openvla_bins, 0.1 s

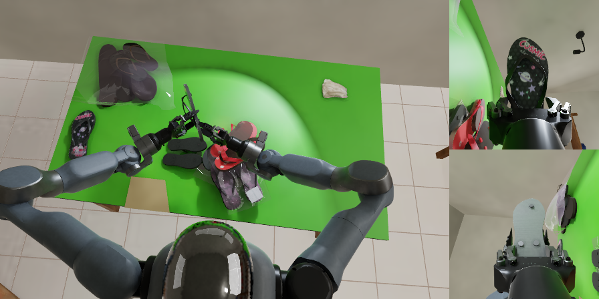R -95 -86 1132, -89 -46 7, -5 25 97, 63. L -98 -124 1140, 82 -53 22, 7 -29 -95, 81. Camera 1257, 1 -34 -94

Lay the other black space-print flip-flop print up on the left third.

128 128 128 128 128 128 55 128 128 128 128 128 128 98
